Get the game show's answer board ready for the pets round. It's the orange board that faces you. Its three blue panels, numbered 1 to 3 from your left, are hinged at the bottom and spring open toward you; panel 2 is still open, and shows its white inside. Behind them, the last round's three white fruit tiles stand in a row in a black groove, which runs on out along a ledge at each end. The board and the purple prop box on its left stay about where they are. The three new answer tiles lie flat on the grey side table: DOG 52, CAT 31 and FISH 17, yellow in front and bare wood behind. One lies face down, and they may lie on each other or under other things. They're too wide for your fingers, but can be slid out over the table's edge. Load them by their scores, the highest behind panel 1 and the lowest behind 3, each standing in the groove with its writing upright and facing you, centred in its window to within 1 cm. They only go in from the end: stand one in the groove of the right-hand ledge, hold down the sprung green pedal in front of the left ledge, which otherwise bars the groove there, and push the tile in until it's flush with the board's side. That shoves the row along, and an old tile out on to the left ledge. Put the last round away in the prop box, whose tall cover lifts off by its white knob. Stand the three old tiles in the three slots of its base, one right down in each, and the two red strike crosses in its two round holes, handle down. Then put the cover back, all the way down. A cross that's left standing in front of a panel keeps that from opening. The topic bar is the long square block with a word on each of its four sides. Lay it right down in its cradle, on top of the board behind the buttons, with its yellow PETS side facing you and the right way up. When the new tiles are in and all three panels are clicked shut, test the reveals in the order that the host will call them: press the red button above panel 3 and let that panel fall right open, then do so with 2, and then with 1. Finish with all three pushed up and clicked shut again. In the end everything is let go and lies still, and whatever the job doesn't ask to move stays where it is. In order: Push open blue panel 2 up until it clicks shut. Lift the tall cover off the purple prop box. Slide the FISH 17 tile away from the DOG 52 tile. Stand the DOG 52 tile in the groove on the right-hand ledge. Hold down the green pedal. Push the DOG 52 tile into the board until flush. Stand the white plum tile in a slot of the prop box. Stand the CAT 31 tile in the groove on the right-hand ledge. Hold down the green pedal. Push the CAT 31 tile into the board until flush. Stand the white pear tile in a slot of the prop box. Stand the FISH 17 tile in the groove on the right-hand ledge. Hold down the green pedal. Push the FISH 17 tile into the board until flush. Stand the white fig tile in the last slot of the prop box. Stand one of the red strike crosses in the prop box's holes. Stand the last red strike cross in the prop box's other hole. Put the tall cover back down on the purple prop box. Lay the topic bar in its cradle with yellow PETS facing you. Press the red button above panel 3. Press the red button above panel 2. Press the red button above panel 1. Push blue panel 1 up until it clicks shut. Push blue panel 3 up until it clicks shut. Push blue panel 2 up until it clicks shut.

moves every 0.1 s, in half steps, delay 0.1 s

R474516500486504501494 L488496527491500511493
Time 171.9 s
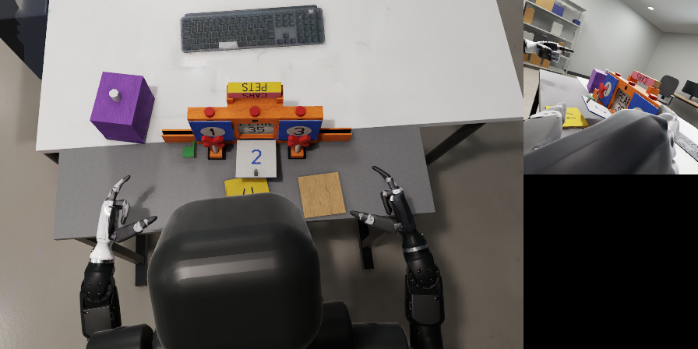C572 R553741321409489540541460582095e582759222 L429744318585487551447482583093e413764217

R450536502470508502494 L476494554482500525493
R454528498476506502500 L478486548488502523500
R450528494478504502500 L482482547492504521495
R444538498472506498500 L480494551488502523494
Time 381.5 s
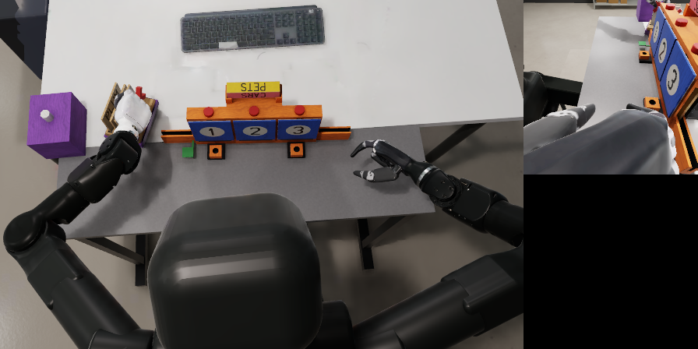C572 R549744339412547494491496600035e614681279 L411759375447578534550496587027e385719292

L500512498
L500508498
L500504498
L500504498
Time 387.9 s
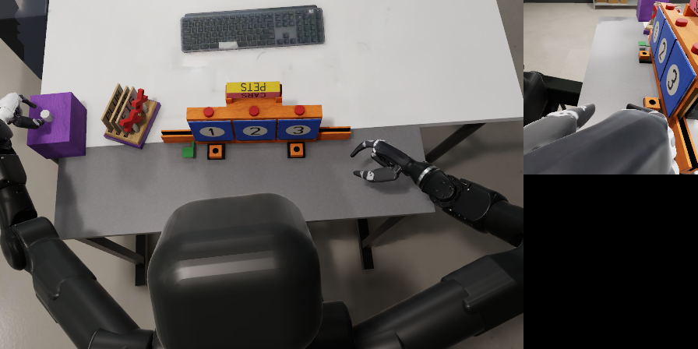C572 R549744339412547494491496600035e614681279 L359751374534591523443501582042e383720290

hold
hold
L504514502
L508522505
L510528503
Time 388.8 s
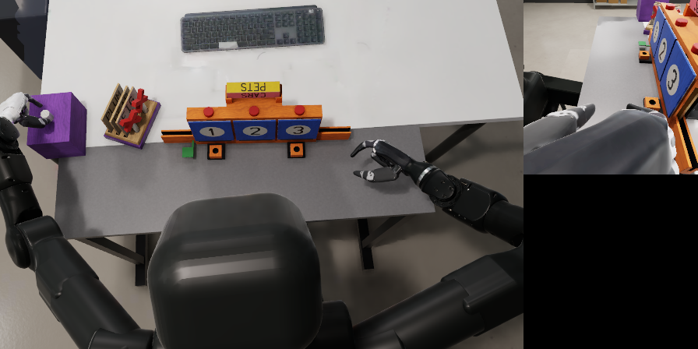C572 R549744339412547494491496600035e614681279 L361754376535590525443500582042e385722291

L504522500
L502520498
L500514496498498500462
L498510496498498502462
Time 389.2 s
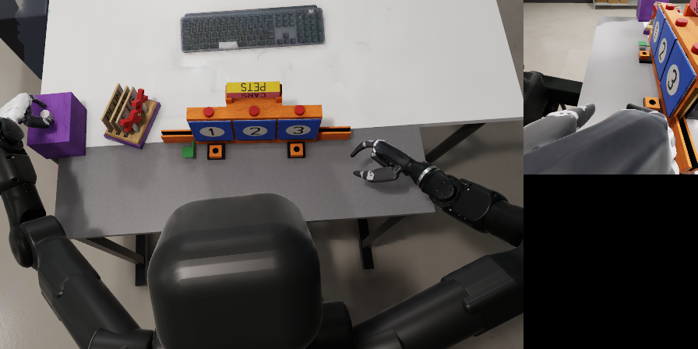C572 R549744339412547494491496600035e614681279 L363756377535590525443500582021e386723291

L496506496498500502484
L494508496498498502484
L496508496498498502484
L496506496
L494506496
L496506496
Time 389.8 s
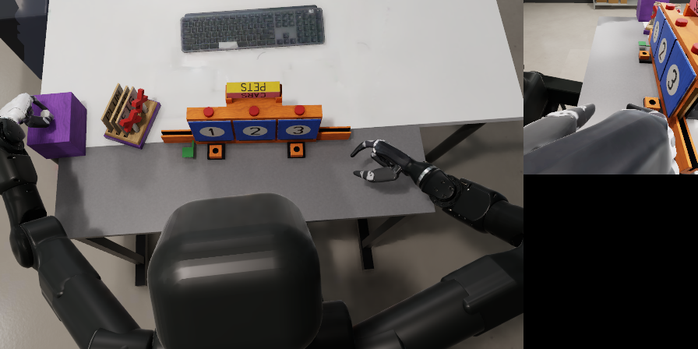C572 R549744339412547494491496600035e614681279 L363756377535590525443499582021e386723291

L496504496
L496504498
L498504498
L498504498
L498504498
L498504498
L498504498
L498504498
hold
L498504498
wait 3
L502466496
L504428496
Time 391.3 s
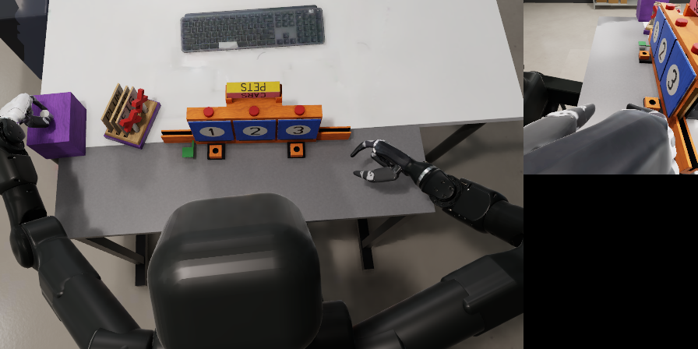C572 R549744339412547494491496600035e614681279 L362756376534591525442500582021e386723291

L510396501
L507376509508502501490
L511364515510504501490
L513366513510504501490
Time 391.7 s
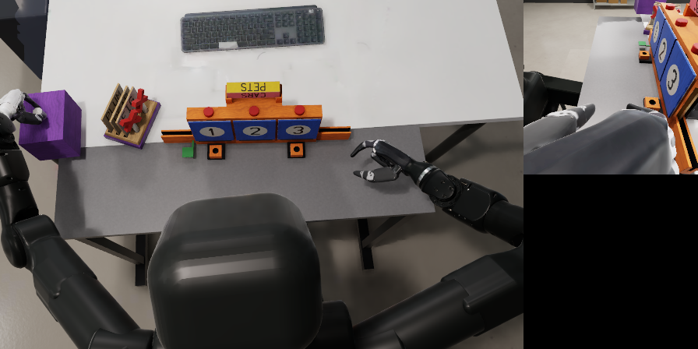C572 R549744339412547494491496600035e614681279 L363742374535591520441504581021e383718291

L521370512510506501490
L529372512510508501490
L553406518510514501490
L572438524510520501490
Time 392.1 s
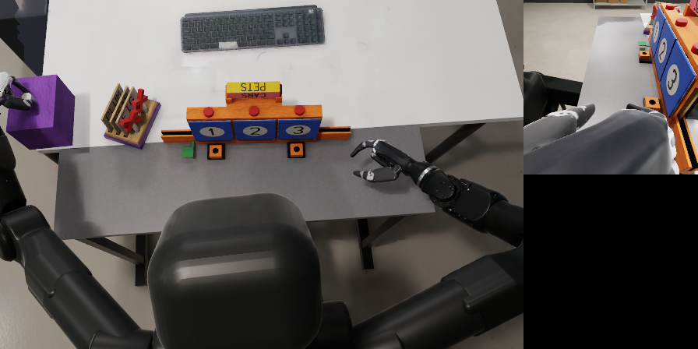C572 R549744339412547494491496600035e614681279 L366727374535591521443503582021e382711293

L569464519506520498490
L577476520504522498490
L584474523506524496490
L580472522506522496490
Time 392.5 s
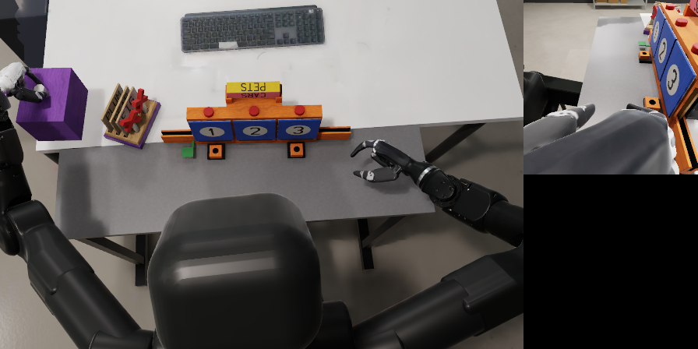C572 R549744339412547494491496600035e614681279 L378724377537591517453502588021e385711296

L583474521506524498490
L587474521506526498490
L581474518506524498490
L575474516506520498490
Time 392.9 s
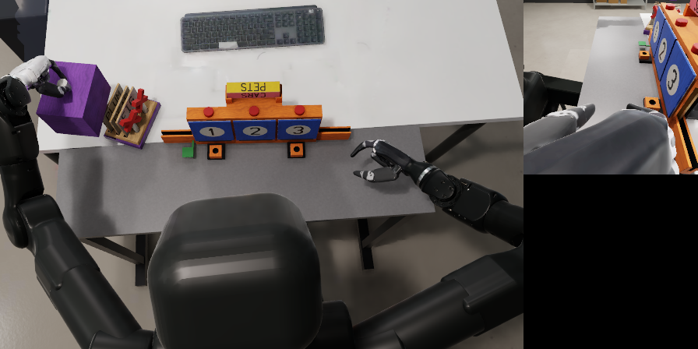C572 R549744339412547494491496600035e614681279 L389724380538591513462502592021e388711299

L569472515506520496490e509486513
L565472515506518496490e507482511
L549472512506514498490
L539472509506512498490
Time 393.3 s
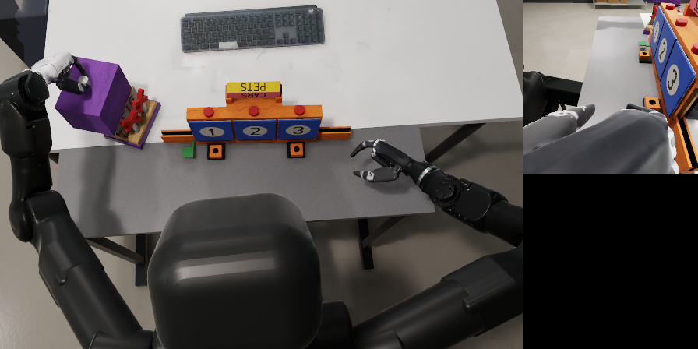C572 R549744339412547494491496600035e614681279 L399724382539592509471503596021e391711301

L537476509506512498490
L535482509506510498490
L534486507506510496490
L530484506506510496490e498492500
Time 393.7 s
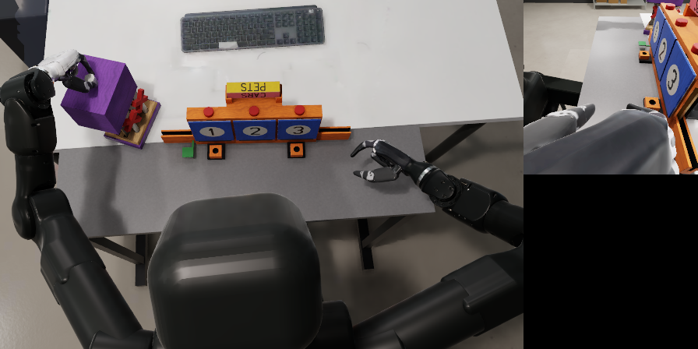C572 R549744339412547494491496600035e614681279 L402724382540591508474503596021e392711302

L528486506506510498490e494490500
L522488504504508500490
L518482503504506498490
L516478503506504496490
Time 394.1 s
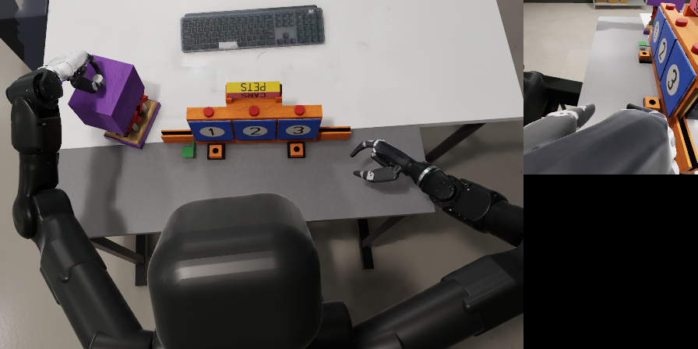C572 R549744339412547494491496600035e614681279 L405727383540592506478503597021e392711302

L514476503506504496490
L514476503506504496490
L514478503504504496490
L514478503504504496490
